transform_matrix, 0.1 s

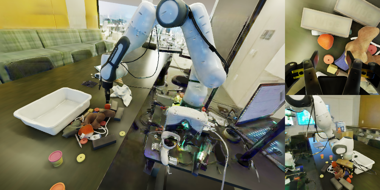R 569 13 103, 3 3 -100, -57 82 1, 62. Camera 183 647 634, 16 -83 -53, -95 -28 15
matrix: -0.819 -0.573 0.025 0.569 -0.572 0.819 0.035 0.013 -0.040 0.014 -0.999 0.103; gripper: 0.062

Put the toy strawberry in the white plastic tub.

matrix: -0.839 -0.544 -0.003 0.576 -0.544 0.839 0.007 0.000 -0.001 0.007 -1.000 0.088
